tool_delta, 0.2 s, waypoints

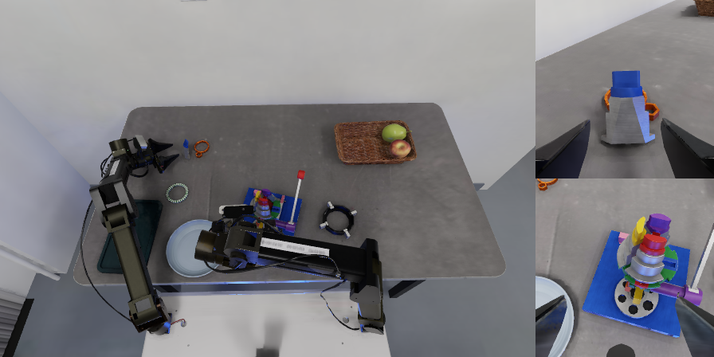R -73 734 325, 1 70 72, 100 -1 0, 84. L -390 926 716, 81 27 53, 54 1 -84, 54. Camera 986, -2 85 53, 100 3 0

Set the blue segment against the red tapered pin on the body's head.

R500500500500500500501 L500500525500500500499
